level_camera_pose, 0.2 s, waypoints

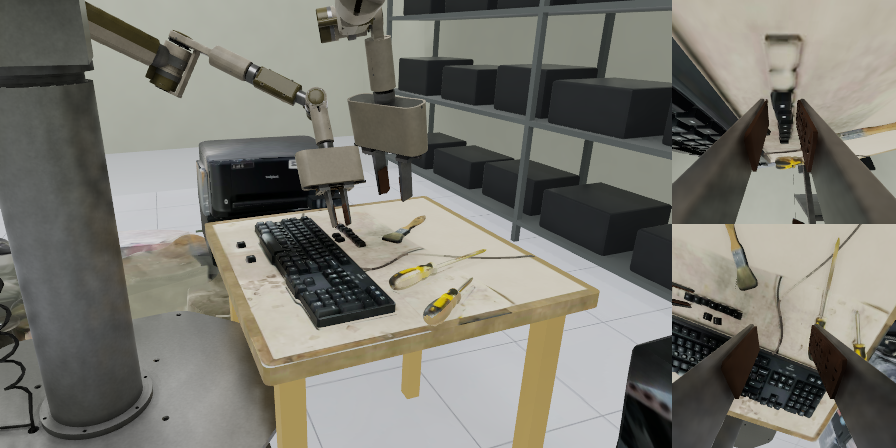R 106 268 897, 15 98 15, 69 1 -73, 46. L 9 399 1092, 19 85 -49, 93 0 36, 25. Camera 421, 0 35 94, 100 0 0
R526567474515598515569501427046 L502600523519585451593500536025

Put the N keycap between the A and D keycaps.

R526567474515598515569501427045 L502600523519585451593500536017
